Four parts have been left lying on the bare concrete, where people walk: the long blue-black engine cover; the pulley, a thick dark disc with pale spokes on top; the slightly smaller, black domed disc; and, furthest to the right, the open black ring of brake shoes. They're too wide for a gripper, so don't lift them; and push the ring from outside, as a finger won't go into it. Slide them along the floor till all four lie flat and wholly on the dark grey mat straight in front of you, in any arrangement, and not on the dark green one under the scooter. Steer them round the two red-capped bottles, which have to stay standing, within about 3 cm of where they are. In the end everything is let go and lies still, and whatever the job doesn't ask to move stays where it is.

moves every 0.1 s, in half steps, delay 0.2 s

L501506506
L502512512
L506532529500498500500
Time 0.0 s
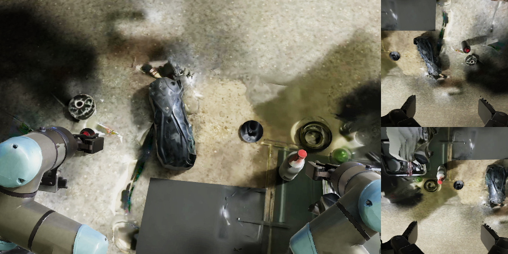C568 R582735320509588547401502515088 L436736340507587548401500514088

L509544541
L513568561498494500500
L515578572498494500500
L521598588498492500500
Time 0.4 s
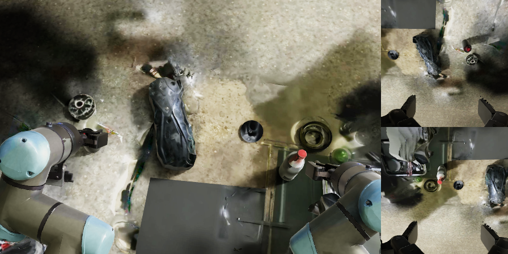C568 R582735320509588547401502515088 L438742345507587548401500513088

L520604596500492500500
L521612602500490500500
L521610602498490500500
L521610602498492500500
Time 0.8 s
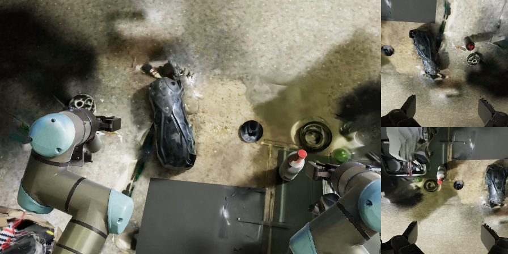C568 R582735320509588547401502515088 L441759361504588548400500508088

L521610600498492500500
L521612600500492500500
L521612600498492500500
L522610604500492500500
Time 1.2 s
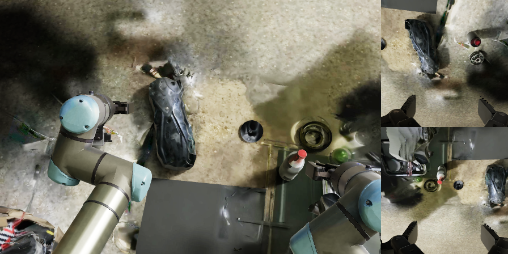C568 R582735320509588547401502515088 L445780380502588547400500503088

L522608604500492500500
L521610602500490500500
L521610602498492500500
L521610602498492500500
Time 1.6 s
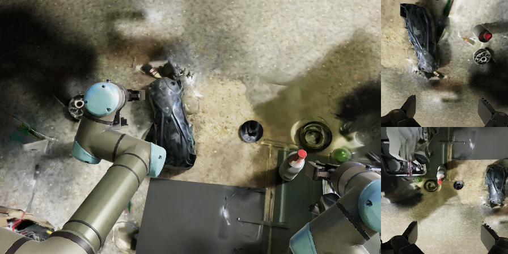C568 R582735320509588547401502515088 L450800398499588547400500498088

L521610602498492500500
L521610602500490500500
L522612604500490500500
L521612602500492500500
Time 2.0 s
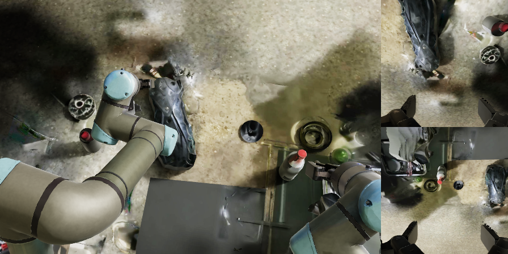C568 R582735320509588547401502515088 L454820417497589546400500493088

L520612602498492498500
L519612600498492498500
L521612600498492500500
L523614597500492500500
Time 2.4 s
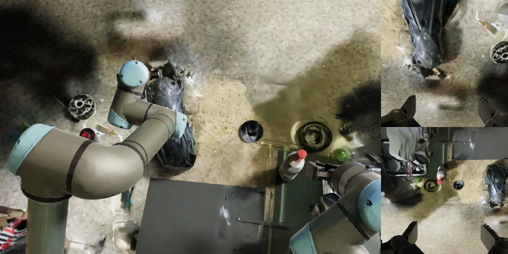C568 R582735320509588547401502515088 L458840436494589545401500487088

L521614600500492500500
L521616598500492500500
L519616598498492500500
L520616596498492500500
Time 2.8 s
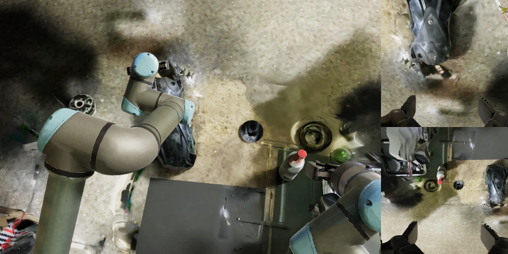C568 R582735320509588547401502515088 L462861454492589545402501482088

L520616594498492500500
L517612582498492500500
L513606573500494500500
L510590555500496500500
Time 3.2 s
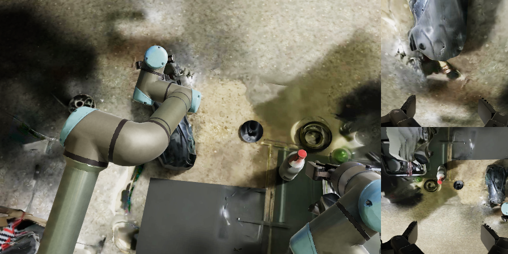C568 R582735320509588547401502515088 L466881472490589544403500478088

L507576542500496500500
L503552522
L501536514
L499518504
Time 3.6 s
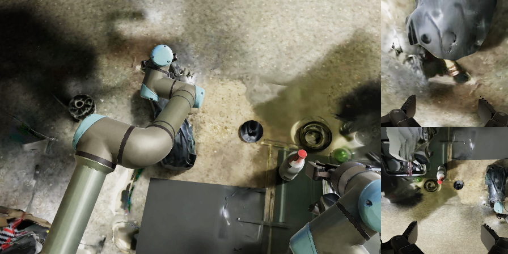C568 R582735320509588547401502515088 L468897482489589543403500475088

L498508502
L498504498
hold
hold
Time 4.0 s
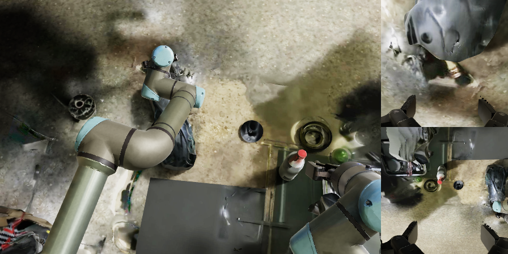C568 R582735320509588547401502515088 L468900483489589543403500474088

L498508500
L498514500
L498532502500504500500
L498544502
L498566502500506500500
L498578500
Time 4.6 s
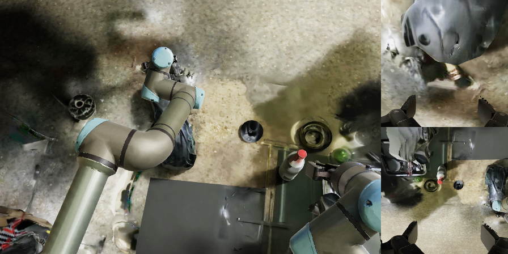C568 R582735320509588547401502515088 L468904483489589543403500475088

L498584500
L500576500
L500562500
L502550500
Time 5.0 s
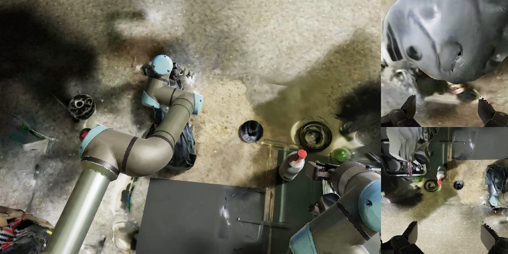C568 R582735320509588547401502515088 L468917483490589544403500477088

L502536498
L501528496
L502518491
L504512489
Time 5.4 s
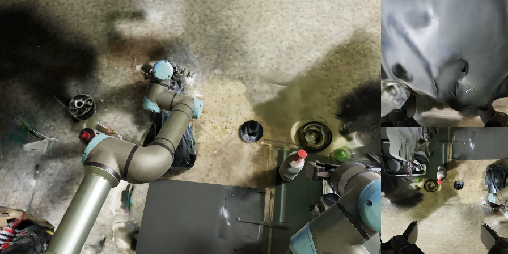C568 R582735320509588547401502515088 L468926483490589544403500477088

L507504486
L510504481
L510504479496502499500
L510506478493500497500
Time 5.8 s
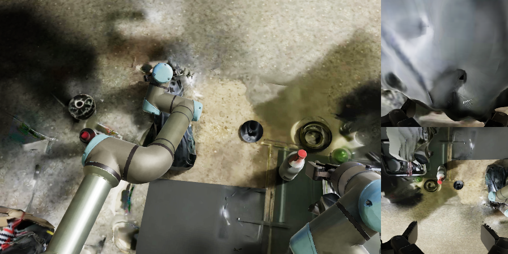C568 R582735320509588547401502515088 L467927482490589544403500477088

L509506476489500498500
L506506472487498497500
L506506462483500497500
L500500500500500500500
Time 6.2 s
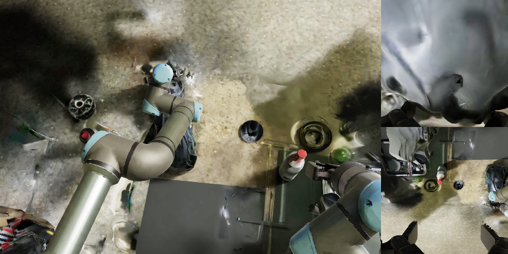C568 R582735320509588547401502515088 L468927479490590542403500476088

L500500500
L497496525511500502500
L499502496
L503494504
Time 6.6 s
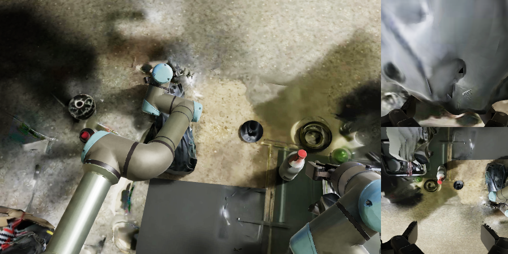C568 R582735320509588547401502515088 L467928479490591541403500476088

hold
hold
L503498495494500501500
L506498491490500500500
L509494486484498501500
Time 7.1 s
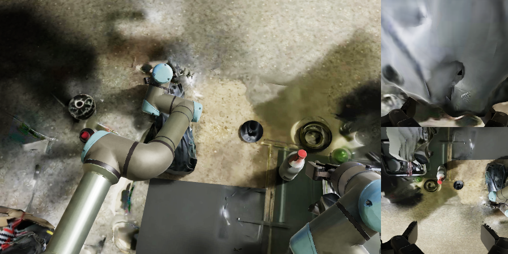C568 R582735320509588547401502515088 L467928478490591540403500476088

L513490485482498500500
L513490485480496502500
L511492485482498502500
L509496486488498501500
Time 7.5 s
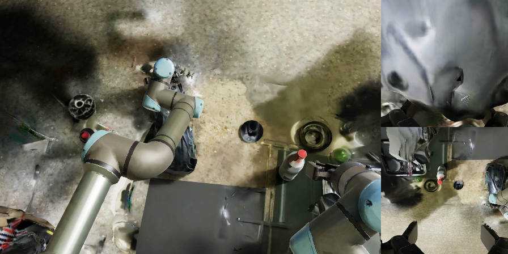C568 R582735320509588547401502515088 L468928475489595530403496475088

L506502482491500498500
L505500485493500497500
L504494489494500499500
L503496487494500499500
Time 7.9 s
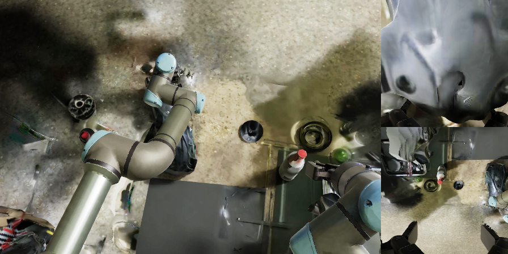C568 R582735320509588547401502515088 L469928472488597523403494474088

L503496487
L505496483493498497500
L503496483493498497500
L503496477491498498500
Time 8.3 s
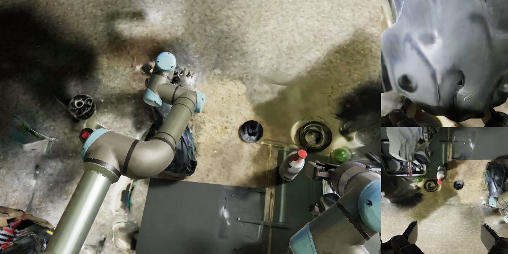C568 R582735320509588547401502515088 L470927470489597520403494474088

L503496475491500498500
L504496471489498498500
L505496466487498497500
L505496458487498497500
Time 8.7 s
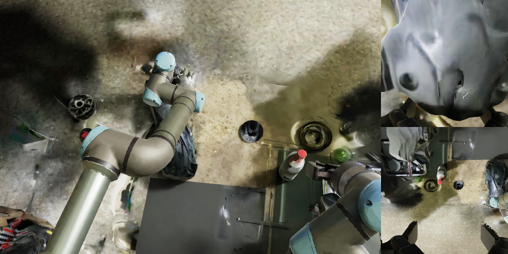C568 R582735320509588547401502515088 L470927466490598514404494474088

L506496452485498495500
L506496440483498495500
L508496433482498494500
L510496420482498494500
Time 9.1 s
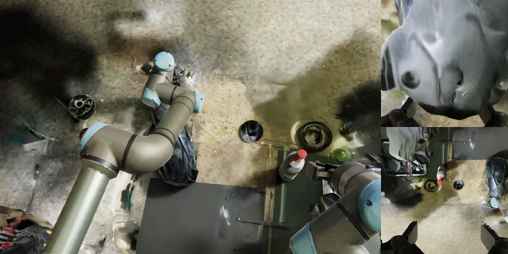C568 R582735320509588547401502515088 L470927458492600505404494473088

L513496417482498494500
L514494409485498495500
L517494406487498497500
L516494403491500498500
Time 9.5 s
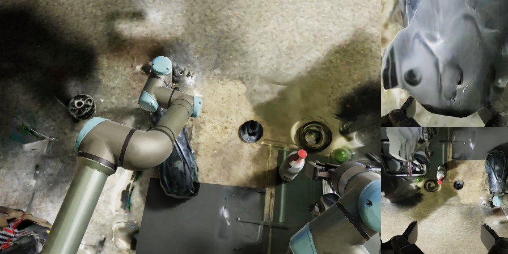C568 R582735320509588547401502515088 L472927443496600494404494472088

L517494405
L516496403
L517496405
L519494404
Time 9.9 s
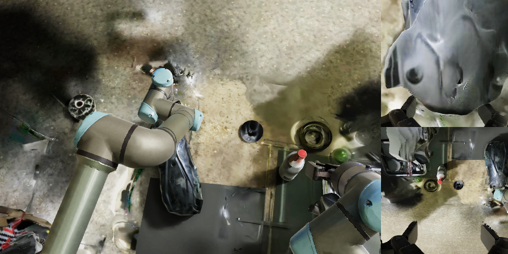C568 R582735320509588547401502515088 L474926426497599489404494472088

L519494404
L521494406
L521496406
L522496403
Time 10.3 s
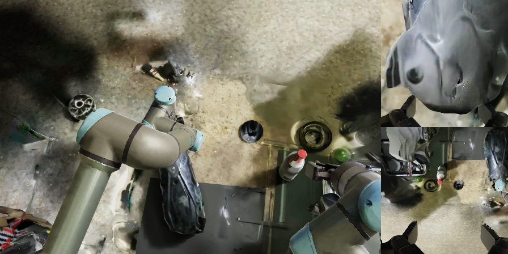C568 R582735320509588547401502515088 L476926408497599489404494472088

L523494405
L525496405
L524496403
L525496405
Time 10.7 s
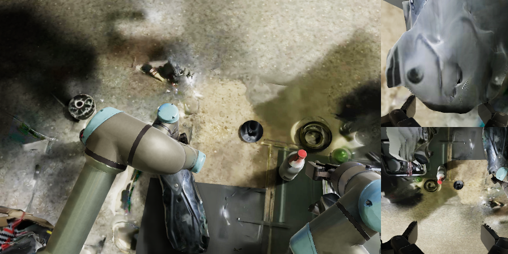C568 R582735320509588547401502515088 L480925391497599489404494472088

L524496403
L525496405500502498500
L526496402500504498500
L500500500500500500500
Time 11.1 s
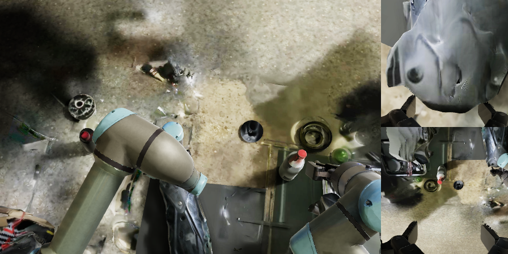C568 R582735320509588547401502515088 L483925375497599489404494472088

L500500500
L481502574
L492500540
L499502504
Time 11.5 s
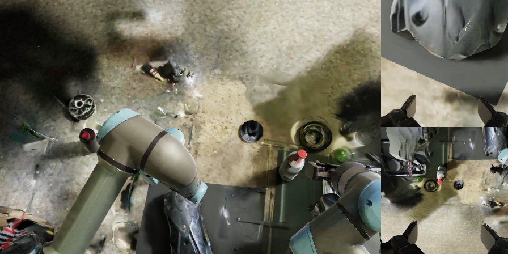C568 R582735320509588547401502515088 L483925372497599490404494472088

hold
hold
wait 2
R501506506498500500460 L495498507500500500468
R502512512496500501460 L490496512502498500468
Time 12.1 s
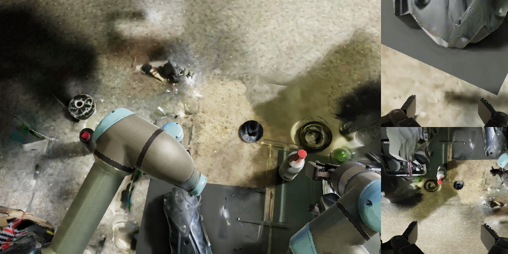C568 R582735320509588547401502515088 L483925375497599489404494472088

R504530530491500504460 L473490528502494500470
R507542543489500504473 L462484543502492500488
R507564564487500505489 L446476565502488500500
R509578574486502503500 L438472574504486499500
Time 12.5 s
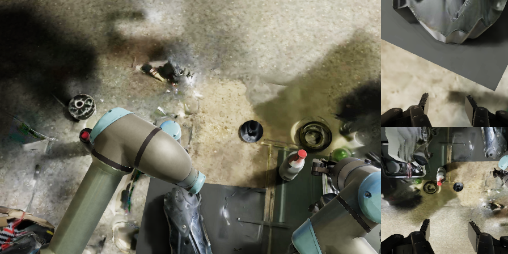C568 R583739324507589544401501515052 L480924378497599489405494470055

R506604585488508502500 L429468582504484499500
R506614589492512500500 L428468583504484499500
R502626587498514498500 L428468583504484499500
R502626585498516498500 L428470583504484499500
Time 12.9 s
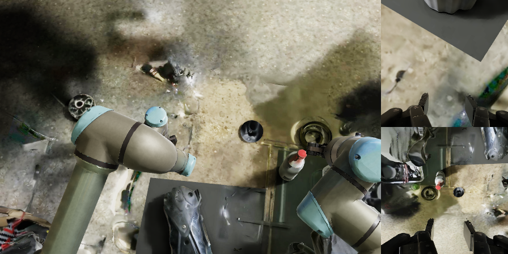C568 R584754337507593537402500518045 L469920391498600491408495462056

R499630582496518501500 L428470583504484499500
R497628582492518502500 L426470583504484501500
R496632578489518504500 L425472579504484501500
R496632578487518505500 L422474578504484501500
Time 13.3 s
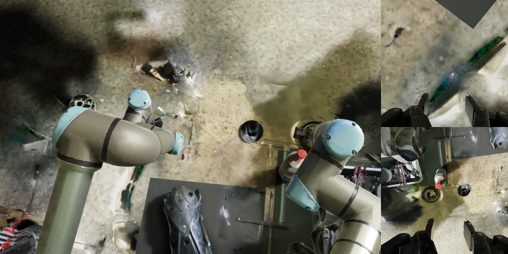C568 R585777353511593534404501528045 L456915406500600493412496452056

R498630578485520507500 L422476576504482499500
R496630578485520507500 L420476576502482502500
R496632577485520507500 L417478573502482502500
R496632577487520507500 L414478569502480502500
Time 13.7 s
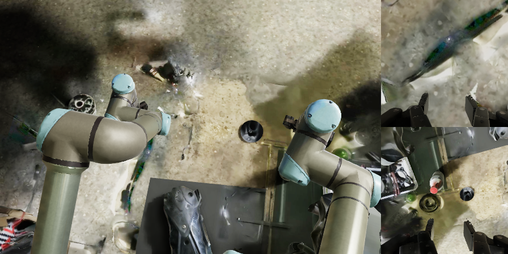C568 R584801367511596525408501539045 L442910420500600496418498443056

R496632577489520506500 L409482562504478501500
R494632577489520506500 L407482561502478502500
R494634577489520506500 L401488552502476502500
R495634575489520506500 L399490546502474500500
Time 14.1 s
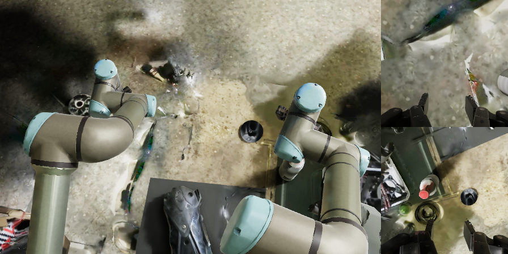C568 R583825382509598515414500551045 L426906433500600498426498433056

R495632575491520506500 L395496534504472501500
R495632575491520506500 L392498531504472501500
R493634575491520508500 L391502525504472501500
R493636573490520510500 L388502524504470501500
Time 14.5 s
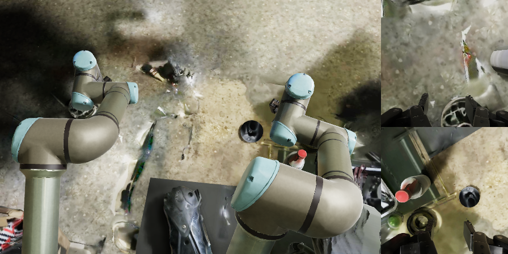C568 R582849395507599508421501561045 L408904441500600500438499422056

R493636571488520511500 L390504519504470501500
R493634573488520511500 L388504520505470503500
R493636571490520512500 L392510519505472503500
R493636571490520512500 L394516520503472504500
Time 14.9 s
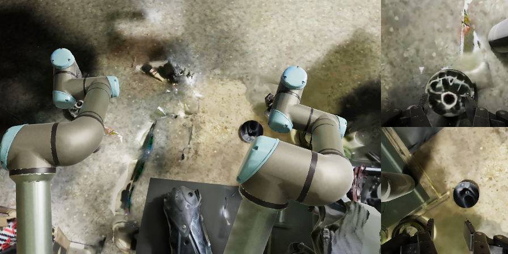C568 R582873409502600501430500571045 L388904446499600502453501412056

R495628562490518512500 L412524519502478502500
R495618554492514510500 L428528519502482502500
R494598538495510507500 L458528513500490502500
R496582529497508505500 L473522510500492500500
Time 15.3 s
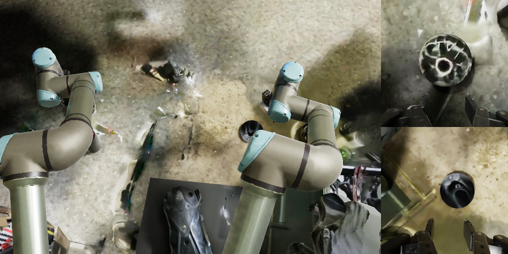C568 R581897422494600495439500579045 L370908449496600504468503405056

R497554517496504503500 L491512504
R498540509 L494506501
R498518502
R498510500
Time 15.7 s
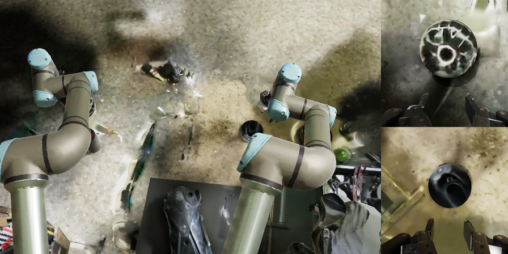C568 R580910427491599493442500582045 L365911451496600504472503404056

hold
hold
R498508500
R498516500
R498534502
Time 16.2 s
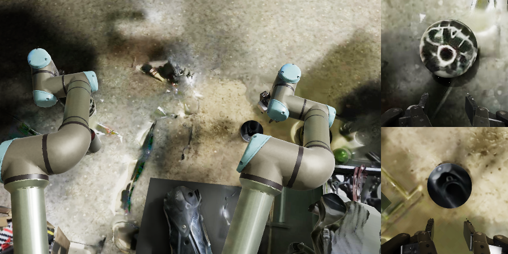C568 R580912427491599493442500582045 L365911451496600504472503404056

R500546502
R501560504
R500566502
R500560502
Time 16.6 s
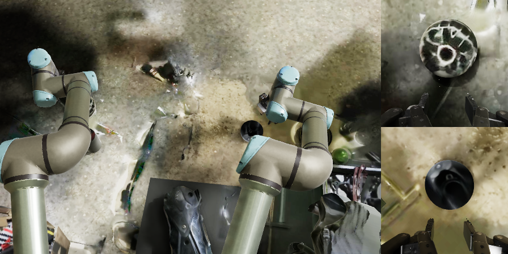C568 R580918427491599493442500582045 L365911451496600504472503404056

R500548500
R498534498
R495530497
R491518494
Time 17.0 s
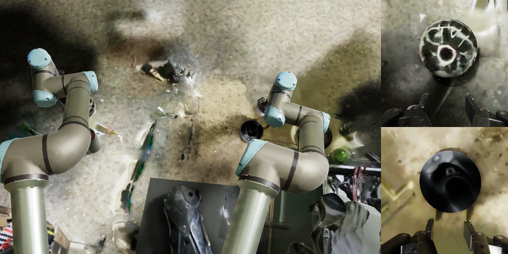C568 R580928428491599493442500582045 L365911451496600504472503404056

R488510492
R485504489
R486496493
R485496495
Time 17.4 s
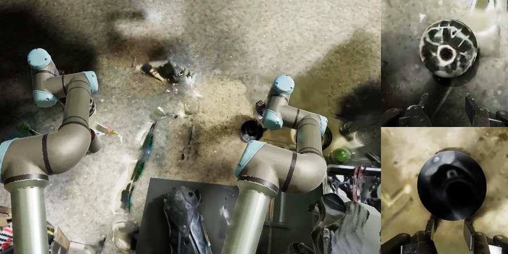C568 R579932426491599493442501582045 L365911451496600504472503404056

R485496497500496502500
R484496499500492502500
R481496498500488502500
R471496496500484500500
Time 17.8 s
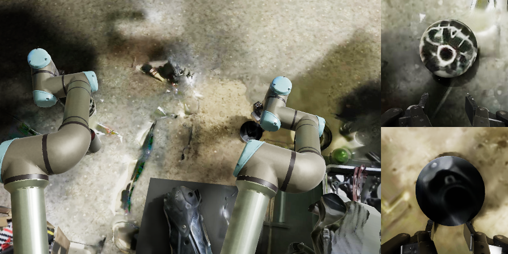C568 R576932425490599493441500581045 L365911451496600504472503404056

R466496495500480500500
R453496491502472500500
R448498488502466500500
R436496479502456500500
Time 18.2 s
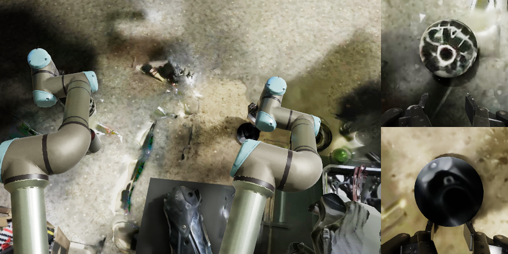C568 R571932424491599491433500574045 L365911451496600504472503404056

R431496474500452500500
R500500500500500500500
R500500500500500500500
R503506493
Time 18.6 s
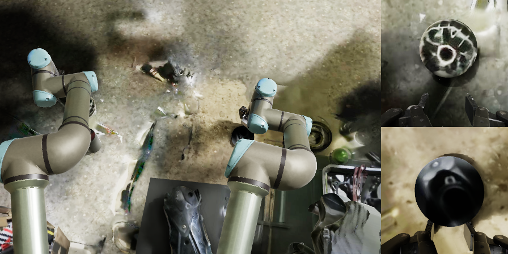C568 R565931423492599491422500563045 L365911451496600504472503404056

R494500499
R514498507
R511502504
R509502502
